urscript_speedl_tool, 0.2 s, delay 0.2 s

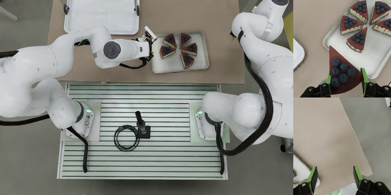R 497 1006 525, 0 100 0, 88 0 -48, 74. L 2 1005 476, 41 82 39, 69 0 -72, 58. Camera 1148, 0 98 21, 100 0 0

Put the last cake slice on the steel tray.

speedl(in_tool([0.000, 0.000, 0.000, 0.00, 0.00, 0.00]), a=5) # right
rq_move(40) # right
speedl(in_tool([0.087, 0.198, 0.144, 0.00, 0.00, 0.00]), a=5) # left
rq_move(87) # left
